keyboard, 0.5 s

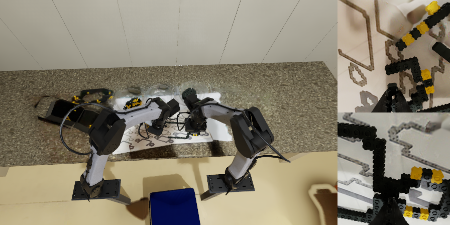R 126 853 390, -13 99 -3, 99 13 1, 0. L -64 848 395, -18 98 7, 34 -1 94, 6. Camera 873, 1 86 51, 100 -1 0

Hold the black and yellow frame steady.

L> x4
